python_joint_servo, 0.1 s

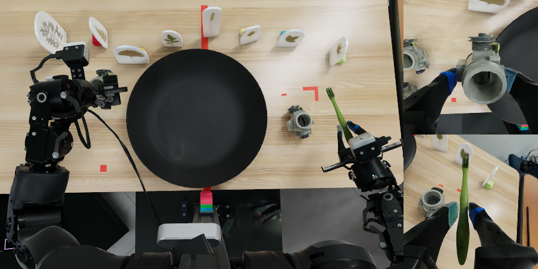R joints -44 49 12 87 23 13 19, 241 -323 154, 88 17 -44, 33 -89 31, 13. L joints -23 -39 16 91 -45 17 83, 333 230 171, 31 -7 -95, 5 -99 10, 59. Camera 146 1 850, 12 1 -99, -2 -100 -1
right.servo_j([-0.770, 0.860, 0.203, 1.521, 0.397, 0.220, 0.332])
right.gripper.move(0.013)
left.servo_j([-0.398, -0.684, 0.275, 1.583, -0.789, 0.301, 1.448])
left.gripper.move(0.059)

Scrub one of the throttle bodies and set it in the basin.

right.servo_j([-0.738, 0.859, 0.165, 1.618, 0.209, 0.084, 0.392])
right.gripper.move(0.000)
left.servo_j([-0.361, -0.690, 0.249, 1.709, -0.839, 0.350, 1.451])
left.gripper.move(0.018)
